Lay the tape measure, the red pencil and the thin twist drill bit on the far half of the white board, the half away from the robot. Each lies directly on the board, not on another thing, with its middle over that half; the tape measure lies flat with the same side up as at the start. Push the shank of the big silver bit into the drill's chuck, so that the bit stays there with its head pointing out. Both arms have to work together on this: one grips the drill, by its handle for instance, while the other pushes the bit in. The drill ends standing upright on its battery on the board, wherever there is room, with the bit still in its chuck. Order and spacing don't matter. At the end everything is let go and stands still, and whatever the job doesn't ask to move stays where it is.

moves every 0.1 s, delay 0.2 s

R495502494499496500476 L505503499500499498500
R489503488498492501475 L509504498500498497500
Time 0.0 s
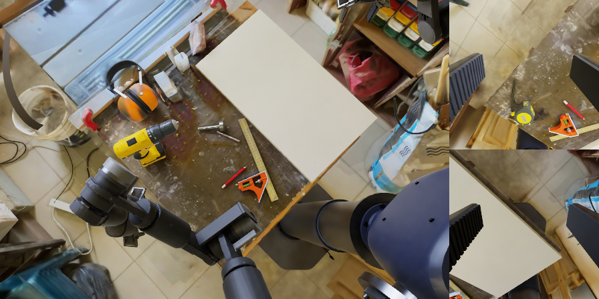C578 R597725392504600492600496500074e640699372 L448724248503600495510504599075e494700232

R481507476496485502482 L518510497500496494500
R473510466495480503500 L526514496500494492500
R469513461494477503500e492502493 L533519495500493489500
R467514457493474504500e491500494 L539523494499492487500
R469513458494473504500 L541524493499491486500
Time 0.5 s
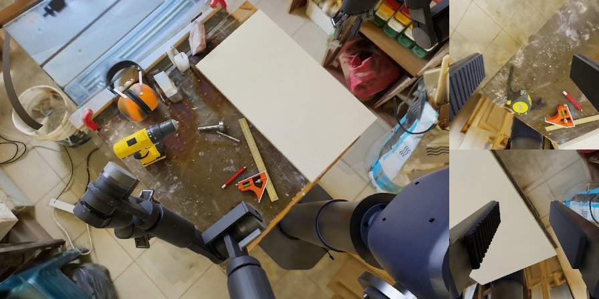C578 R589729380505599486597499526048e637701369 L456730246514599496503504600075e499701232

R466513457494474505500 L542524494498491486500
R465513456494475507500 L541524493497491486500e522512495
R466513456494475509500 L542524493498492486500e520513491
R466513456495474511500 L540524492497492487500
R467513455495475512500 L540523492496492487500
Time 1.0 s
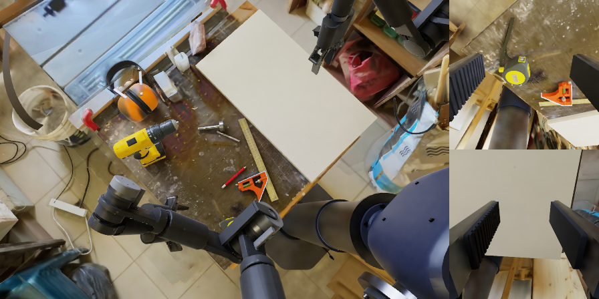C578 R573736358504597477572513568048e631702363 L478743243540592497487509599075e510707231

R467513455496476513500 L535520492496494488500
R467513456497476514500e497506488 L530518493497495490500
R467513456498476515500e499506489 L521513495498496493500
R468513458500476516500 L514508496498498495500
R468513456501477517500 L506503498
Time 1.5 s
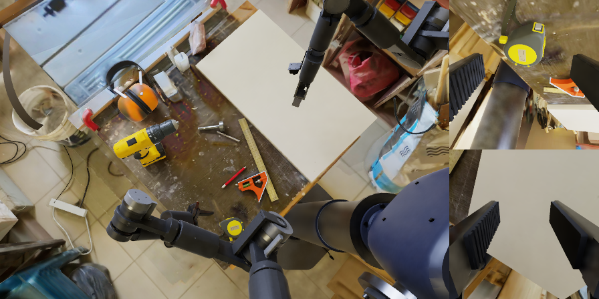C578 R555744336493595470528531591048e629706355 L496753240559581498477519595075e518713225

R468513456501477518500
R469512457502478518500
R469513456502478518500
R469513456504478519500 Le497504493
R468512457505479520500 Le496505491
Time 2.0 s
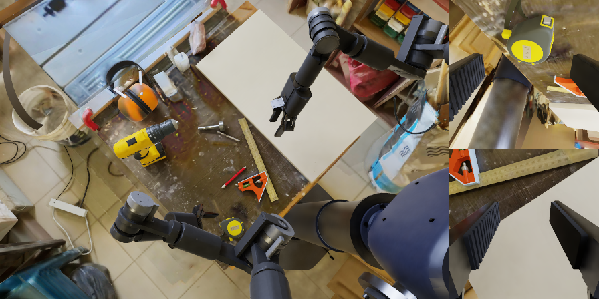C578 R538752314477591465475529592048e630711348 L499755239561579498476521595075e520715224

R471510459505481519500
R473510462505483517500
R481507472504488512500
R486504480503493509500
R492500490502497505500
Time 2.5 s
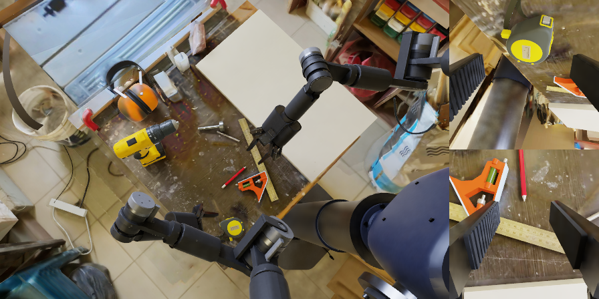C578 R523758294461584462437506578048e632715341 L499755239561579498476521595075e519715222

R498499497 Le498503494
R497497500 Le498503494
R497497500
R497497500
R497496500
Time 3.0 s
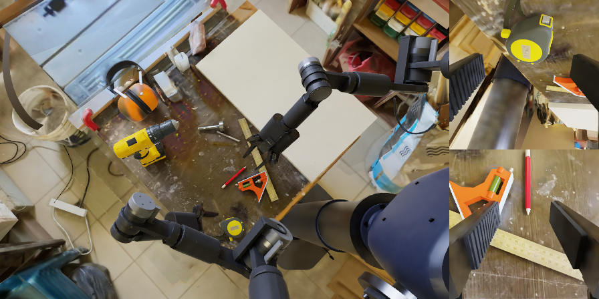C578 R521760290458583462433500575048e632716340 L499755239561579498476521595075e518716221

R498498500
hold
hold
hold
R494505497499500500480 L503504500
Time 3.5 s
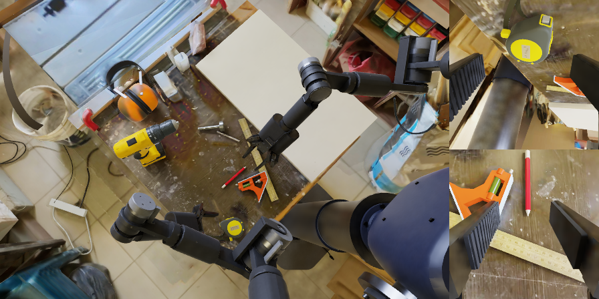C578 R521759290458582462434500575048e632716339 L499755239562579498476521595075e518716221

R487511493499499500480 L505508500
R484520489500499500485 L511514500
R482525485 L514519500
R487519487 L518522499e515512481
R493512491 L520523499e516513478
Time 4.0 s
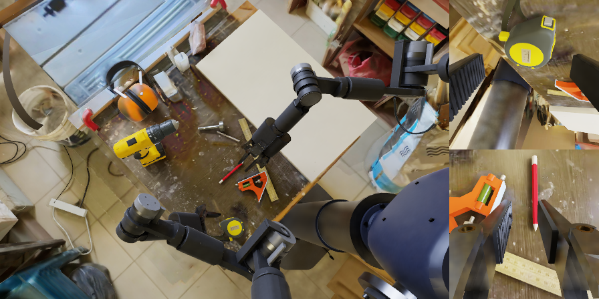C578 R515765287457582462433500575025e629715336 L501759239561579498476521595075e521718218

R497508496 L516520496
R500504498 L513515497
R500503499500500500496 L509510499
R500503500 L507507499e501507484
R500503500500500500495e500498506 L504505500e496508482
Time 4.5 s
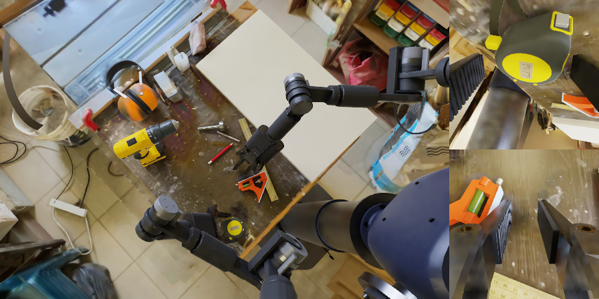C578 R512770284458582462433500575025e627716332 L509769239561579498476521595075e528722211

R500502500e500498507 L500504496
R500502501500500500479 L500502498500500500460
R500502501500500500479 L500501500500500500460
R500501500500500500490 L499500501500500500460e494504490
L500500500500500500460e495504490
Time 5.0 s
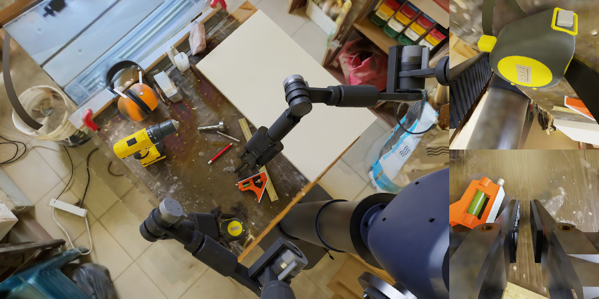C578 R512771283457582461433500574005e627715333 L511770239562579498476521595065e527724207

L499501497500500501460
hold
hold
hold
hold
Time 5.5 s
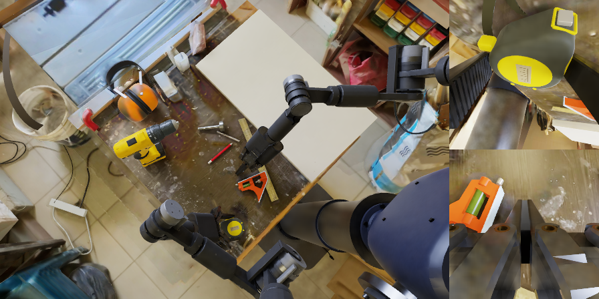C578 R512771283457582461433500574000e627715333 L510770239561579498476521595065e526725205

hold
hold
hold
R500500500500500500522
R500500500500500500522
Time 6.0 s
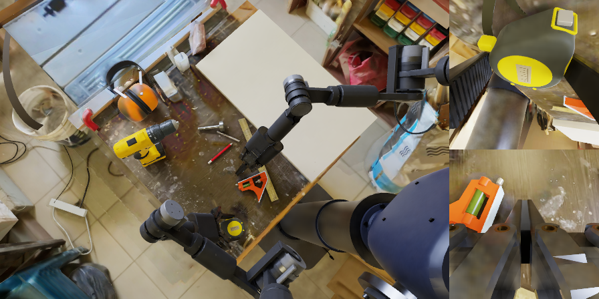C578 R512771283457582461433500574000e627715333 L510770239561579498476521595065e526725205

R500500500500500500519
R500500500500500500505
hold
hold
hold
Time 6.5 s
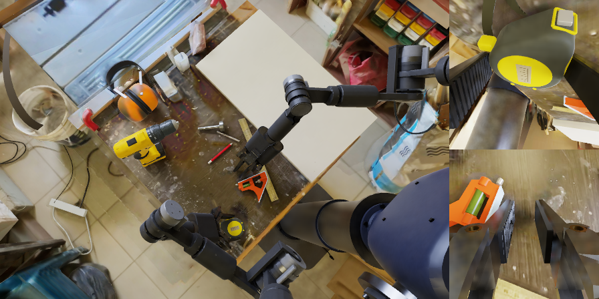C578 R512771283457582461433500574020e626715334 L510770239561579498476521595065e526725204

R500490500
R500480501
R492473513503500497530
R486473525506500494530
R478475536509500492521
R474479544510500490505
R477482535508500492500
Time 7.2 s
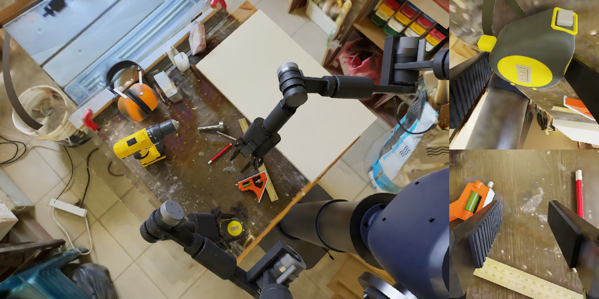C578 R510763291464587466433501574046e618708337 L511770239561579498476521595065e526725204

R483486523506500495500e472467508
R492493511503500498500e487481507
R497497505
hold
hold
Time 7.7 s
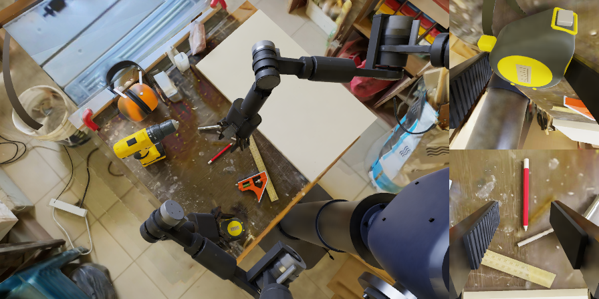C578 R502757304474593476434500575048e603693340 L511770239561579498476521595065e526725204

hold
R497508498500500500480
R494517497500501500480
R492527493500501499486
R491534490
R494526490
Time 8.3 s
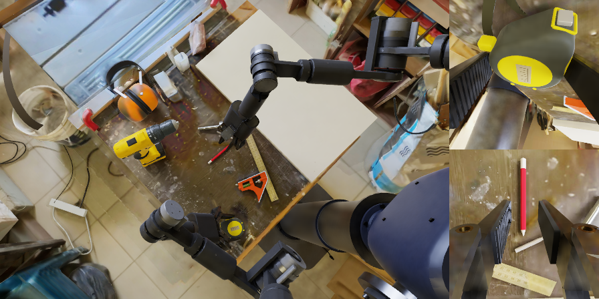C578 R500762304473593477434500576026e602693339 L511770239561579498476521595065e526725204

R497517493
R498509496e498497501
R500505499e500497505
R500503502500500500496
R500503501
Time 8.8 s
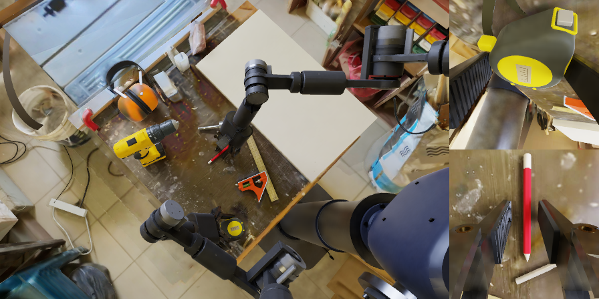C578 R498772300474593476434501575026e600693334 L511770239561579498476521595065e526725204

R500503500500500500494
R500502499
R500502500500500500478
R500502500500500500479
R501501500500500500490
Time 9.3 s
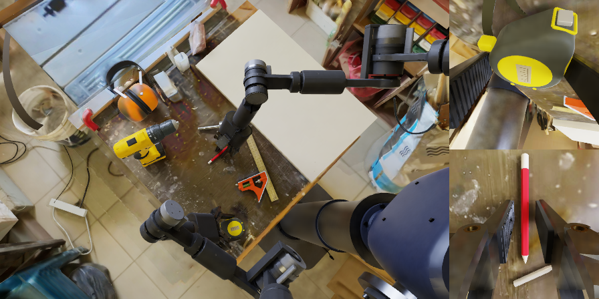C578 R497772301473593476435500576016e600692335 L511770239561579498476521595065e526725204

R500501500500500500495
R500500500500500500495e499497504
R501500500500500500495
hold
hold
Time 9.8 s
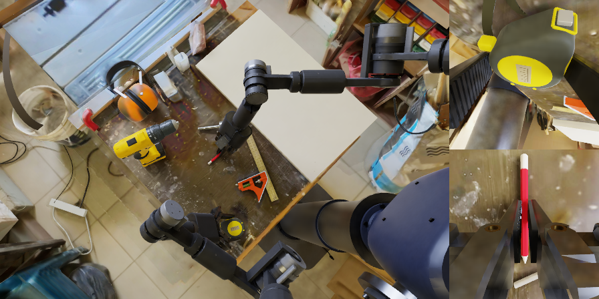C578 R497772300473593476434501575006e600692335 L511770239561579498476521595065e526725204

hold
hold
R500493500 L500491500
R500487500 L500481500
R500478503 L502473510499499500490
R500469505 L504468520498498501490e494492519
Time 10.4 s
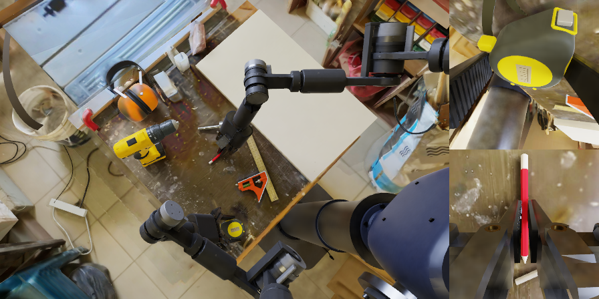C578 R498772301474593476435501576006e600692336 L511768238561579498476521595065e526725206

R504471520501501501495 L510474541497495502490e497489524
R508474533501502501495 L514481555494494503490
R513484546500503500495 L518488561494493502490
R515490553500504500495 L518493564494493502490e484490517
R517496556501504500495 L518497562493493503490
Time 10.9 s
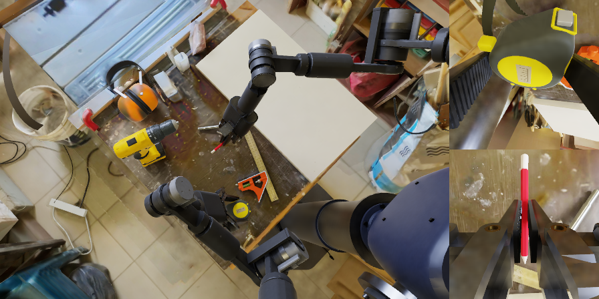C578 R501759309473593476436501577006e603690344 L515756256560580497466529589065e524720217

R517499555501503500495 L516499561494493504490
R517500556500504500495 L517498562496492503490e478485519
R517500556500504500495 L517498561497491503490e477483519
R518501555500504500495 L514500560499491503490
R518500554500504500495 L515499560500491503490
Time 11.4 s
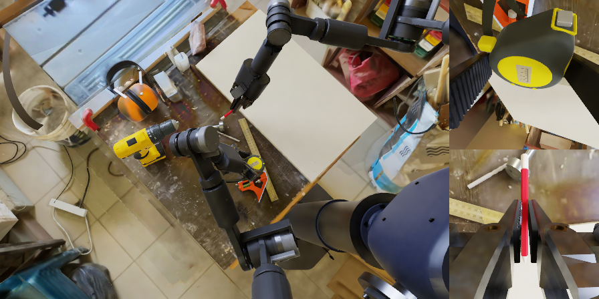C578 R509757337472593478440501580006e613690359 L526755291557582499450536579065e516713227

R518500555500504500495 L517498561502489503490e482481517
R517500555501504500495 L516498560504489503490e482482515
R518500556501504499495 L514500558505489502490
R518500554500503499495 L514500558506489502490
R517501554500504500495 L517500559508488501490e489484512
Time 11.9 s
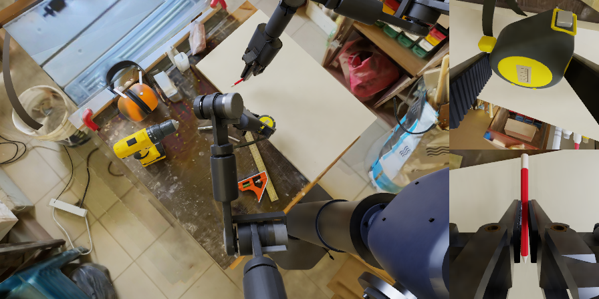C578 R518757364471593480445500584006e623688370 L535755323552584513433532567065e508704236

R517503553500504500495 L516501557508489500490e489484511
R515509546500503500495 L514507553507490500490
R512513540500503500495 L514510553507489500490
R508517523 L511516536505493500490
R503518509 L504521520503497501490
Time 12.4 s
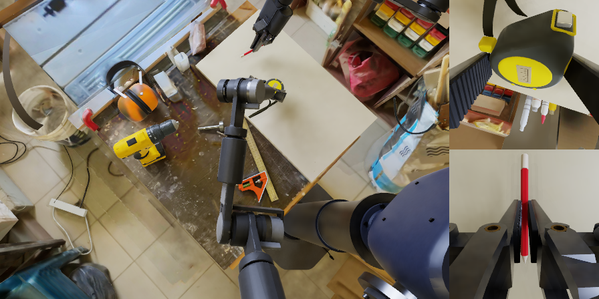C578 R526760390470594482449501586006e628684376 L543757355547581536419523553065e504696243

R501516502 L501520508
R500512499 L499516501
R500506499 L500508500
L500502500
hold
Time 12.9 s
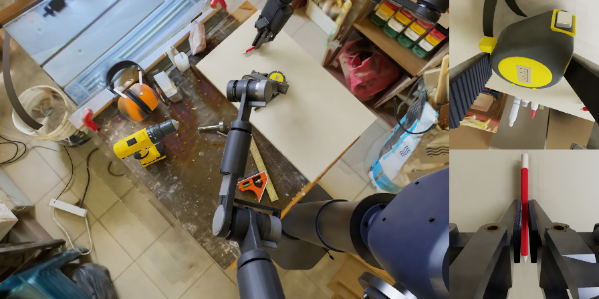C578 R528767395470594482451501587006e628684376 L545766363545579542416522549065e503691246

hold
R500500500500500500517 L500499501500500500514
R499500500500500500517 L500500500500500500512
R500500500500500500514 L499500500500500500511
R500499500500500500505 L500500500500500500506
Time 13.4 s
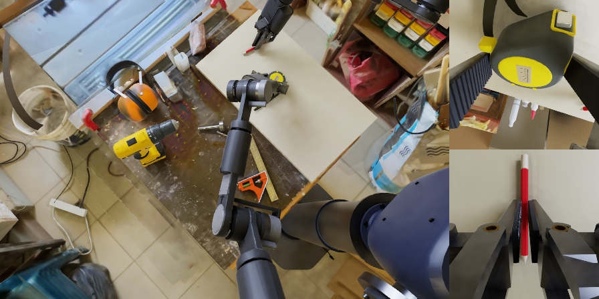C578 R528767395470594482451501587012e628684376 L546766363545579542416522549067e503691246

hold
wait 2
R500493500 L495492496
R500486500 L491484491
R498484496498507499500 L481477486503507504500
R497485492496513498500 L474472483506513508500
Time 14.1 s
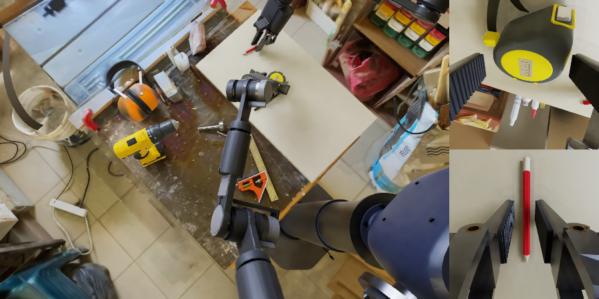C578 R528766395470594482450501587020e628684376 L545763362545579542416521550073e501691245

R495488486493520497540 L466470482509519511500e472498487
R493490481490528496540 L462469480511524514500e469493487
R492493477488530496529 L462469481512525514500
R493495477488531495510 L462471481512527515500
R492497475488532494500 L461472481512527515500
